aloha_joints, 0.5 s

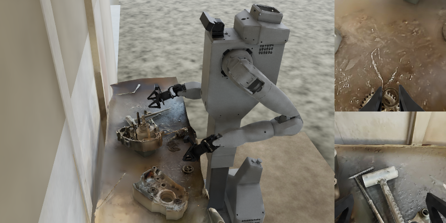R joints 31 -4 -2 126 -4 -27 0, 444 -243 147, 93 1 -38, 1 -100 1, 89. L joints -50 3 9 -131 -22 27 33, 275 233 63, 68 -22 -70, -44 -88 -15, 20. Camera 518 1582 1319, -9 -82 -56, -99 10 0
[-0.868, 0.055, 0.151, -2.293, -0.388, 0.465, 0.569, 0.23, 0.542, -0.070, -0.040, 2.196, -0.070, -0.468, 0.005, 0.99]

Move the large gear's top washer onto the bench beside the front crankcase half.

[-0.845, 0.163, 0.087, -2.351, -0.454, 0.519, 0.670, 0.19, 0.562, -0.170, -0.086, 2.203, -0.116, -0.473, 0.150, 0.98]
